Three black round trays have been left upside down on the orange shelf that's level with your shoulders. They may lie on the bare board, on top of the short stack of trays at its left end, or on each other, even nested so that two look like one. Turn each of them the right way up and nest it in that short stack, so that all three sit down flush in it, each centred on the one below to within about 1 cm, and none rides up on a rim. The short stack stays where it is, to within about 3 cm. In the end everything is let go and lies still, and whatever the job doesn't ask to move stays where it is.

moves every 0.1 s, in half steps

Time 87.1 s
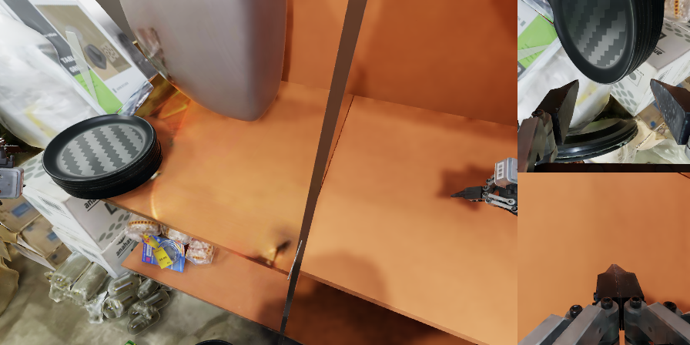C545 R597607341459576551525456586000e627564214 L395585338487563577486576436060e379578203

L492496486502502498500
L496498489e501504482
L497500495e505496487
hold
hold
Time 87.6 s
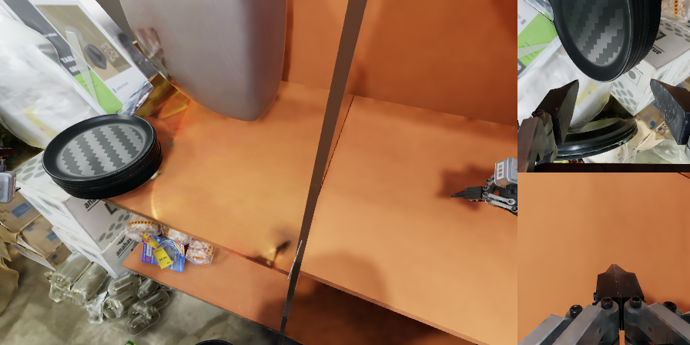C545 R597607341459576551525456586000e627564214 L394585336488562578486576437060e379579201

hold
hold
hold
hold
hold
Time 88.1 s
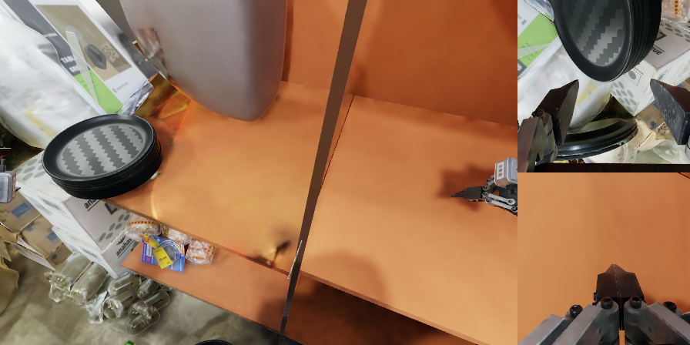C545 R597607341459576551525456586000e627564214 L394585336488562578486576437060e379579201

hold
hold
hold
hold
hold
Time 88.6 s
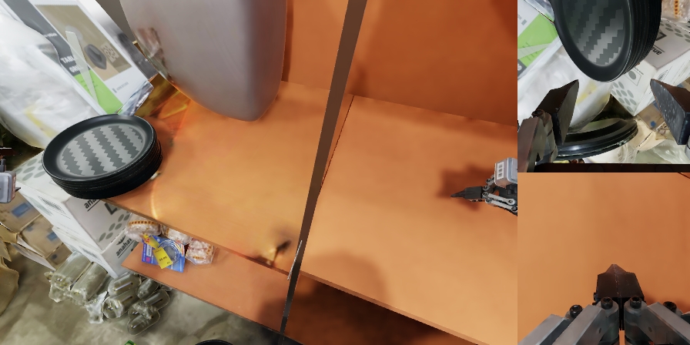C545 R597607341459576551525456586000e627564214 L394585336488562578486576437060e379579201

done
